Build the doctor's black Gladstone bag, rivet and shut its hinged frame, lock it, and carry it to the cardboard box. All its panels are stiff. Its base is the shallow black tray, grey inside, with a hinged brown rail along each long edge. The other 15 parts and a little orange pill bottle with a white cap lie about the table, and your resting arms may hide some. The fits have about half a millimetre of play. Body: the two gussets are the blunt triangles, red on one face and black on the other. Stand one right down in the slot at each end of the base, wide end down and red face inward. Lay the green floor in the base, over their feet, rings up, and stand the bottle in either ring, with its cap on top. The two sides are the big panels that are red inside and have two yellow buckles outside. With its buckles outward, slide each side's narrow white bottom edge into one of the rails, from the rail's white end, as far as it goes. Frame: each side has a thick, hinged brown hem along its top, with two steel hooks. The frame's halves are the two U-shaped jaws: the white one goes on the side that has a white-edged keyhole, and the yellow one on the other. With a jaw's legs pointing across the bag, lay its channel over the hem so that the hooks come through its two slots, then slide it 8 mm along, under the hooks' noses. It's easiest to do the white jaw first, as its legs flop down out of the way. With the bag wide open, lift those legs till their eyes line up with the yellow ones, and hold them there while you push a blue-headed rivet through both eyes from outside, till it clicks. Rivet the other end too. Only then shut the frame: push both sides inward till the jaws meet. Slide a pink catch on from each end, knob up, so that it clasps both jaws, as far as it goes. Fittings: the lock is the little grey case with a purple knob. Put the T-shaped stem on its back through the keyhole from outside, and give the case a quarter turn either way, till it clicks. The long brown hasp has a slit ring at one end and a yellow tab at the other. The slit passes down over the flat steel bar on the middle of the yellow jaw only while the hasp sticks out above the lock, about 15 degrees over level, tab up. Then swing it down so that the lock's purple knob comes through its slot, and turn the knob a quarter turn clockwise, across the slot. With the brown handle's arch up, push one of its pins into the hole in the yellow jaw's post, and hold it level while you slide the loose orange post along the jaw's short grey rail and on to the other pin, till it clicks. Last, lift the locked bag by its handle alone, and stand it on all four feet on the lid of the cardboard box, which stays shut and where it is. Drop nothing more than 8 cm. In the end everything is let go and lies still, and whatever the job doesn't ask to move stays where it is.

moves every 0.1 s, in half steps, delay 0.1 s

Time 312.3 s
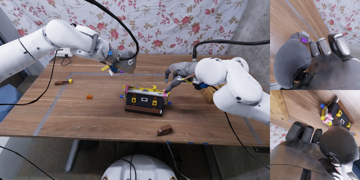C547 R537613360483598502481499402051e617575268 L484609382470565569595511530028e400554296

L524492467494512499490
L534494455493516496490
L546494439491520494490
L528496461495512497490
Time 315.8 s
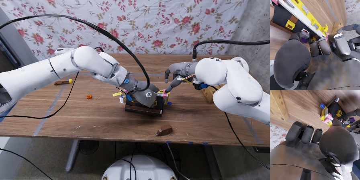C547 R537613360483598502481499402051e617575268 L509631353499580560599508491028e408563298

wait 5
L501500502
L501500504502502500490
L501500504
L501500502
L500502502
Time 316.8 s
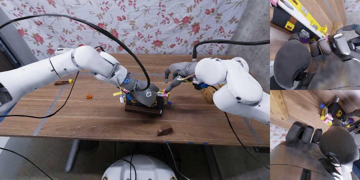C547 R537613360483598502481499402051e617575268 L510631354499579561599509490028e408563298

L500504502
L498504501
L498504501
L500504502
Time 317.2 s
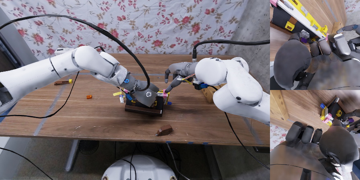C547 R537613360483598502481499402051e617575268 L510631354499579561599509490028e409563298

hold
L501502502
L503500503
L503502505
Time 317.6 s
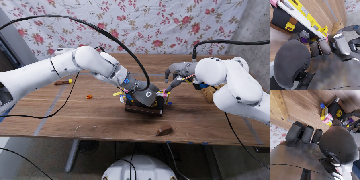C547 R537613360483598502481499402051e617575268 L510631354499579561599509490028e409563299

L502504509
L502504511
L502504511
L502502507
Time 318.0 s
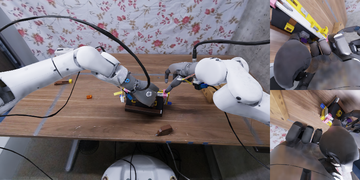C547 R537613360483598502481499402051e617575268 L510632355499580561599509490028e410563299

L501502504
L500500500
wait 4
L500500500499498496490
L500500500498494489490
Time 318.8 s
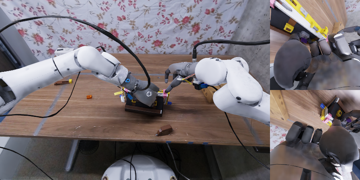C547 R537613360483598502481499402051e617575268 L510632355500580561599508490028e409564298

L498502501497490485490
L498502500496490483490
L496502499496488481490
L496502499494488480490
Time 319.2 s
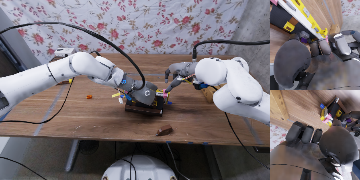C547 R537613360483598502481499402051e617575268 L510632355504580559600498496028e406565294

L496502499494484474490
L494504499493482468490
L492504498494480466490
L492506498491480467490
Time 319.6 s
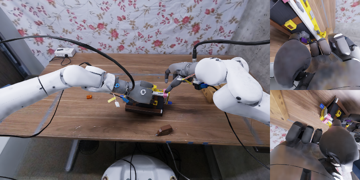C547 R537613360483598502481499402051e617575268 L511633355514581557597479507028e401568286

L493506496491480467490
L495506497491480467490
L495506497493480468490
L495506497493480468490
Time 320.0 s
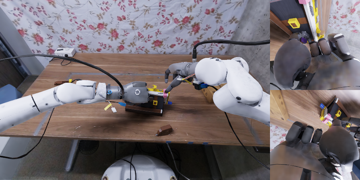C547 R537613360483598502481499402051e617575268 L510633355526578556587455522028e397573276

L495506497492480465490
L495506497492480465490
L495506497491480467490
L497506497491480467490
